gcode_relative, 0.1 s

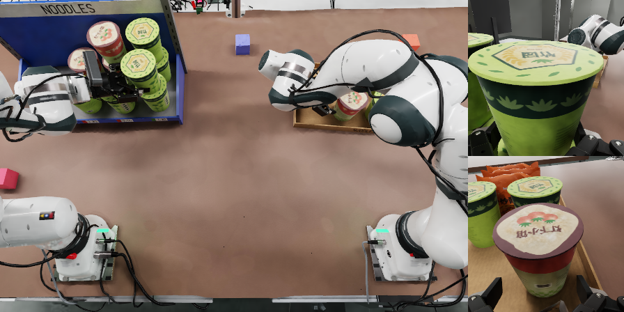R 481 -360 66, -12 -83 -55, -98 17 -4, 90. L 481 314 221, 34 -89 -29, -93 -36 2, 81. Camera -91 13 1034, 35 1 -94, 0 -100 -1

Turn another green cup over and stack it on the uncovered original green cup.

T1 G91 G1 X-0.3 Y-1.7 Z-0.8 A-0.2 B0.1 C-0.1 S89.8
T2 G91 G1 X0.0 Y0.0 Z0.0 A0.0 B0.0 C0.0 S45.7
